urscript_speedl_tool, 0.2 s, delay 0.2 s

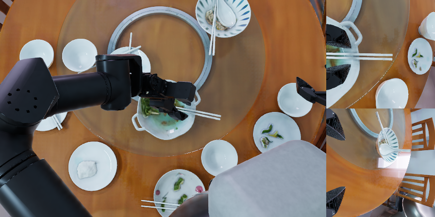R 431 787 272, -32 58 75, 92 0 39, 92. L 79 911 178, 56 81 -14, -25 0 -97, 33. Camera 1002, 0 98 20, 100 0 0

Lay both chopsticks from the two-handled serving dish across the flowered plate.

speedl(in_tool([0.000, 0.000, 0.000, 0.00, 0.00, 0.00]), a=5) # right
rq_move(0) # right
speedl(in_tool([-0.009, 0.002, 0.014, 0.00, 0.00, 0.00]), a=5) # left
rq_move(178) # left
